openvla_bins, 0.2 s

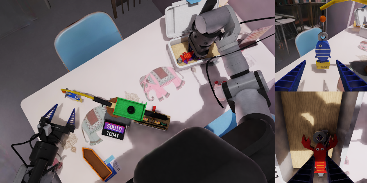R 258 -178 1005, 1 24 97, 38 90 -22, 26. L -305 70 880, 26 -88 40, 97 25 -6, 75. Camera 1014, 0 -24 -97

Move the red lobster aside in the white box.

128 128 127 128 128 128 30 128 128 128 128 128 128 185
